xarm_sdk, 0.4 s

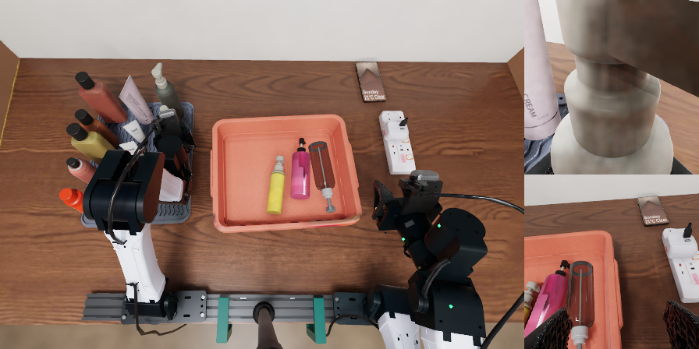R 247 -245 243, 90 8 -42, 6 -100 -6, 58. L 493 284 74, 94 28 -20, 29 -96 1, 41. Camera 53 30 802, 36 -1 -93, 1 -100 2
right.set_servo_cartesian([246.6, -244.6, 243.5, -171.8, -65.0, -3.8])
right.set_gripper_position(530)
left.set_servo_cartesian([492.7, 284.4, 73.8, 176.6, -78.6, 19.9])
left.set_gripper_position(370)

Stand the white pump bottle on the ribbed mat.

right.set_servo_cartesian([246.7, -244.6, 243.2, -171.8, -64.9, -3.8])
right.set_gripper_position(533)
left.set_servo_cartesian([499.2, 291.4, 71.3, 180.3, -79.5, 17.3])
left.set_gripper_position(0)
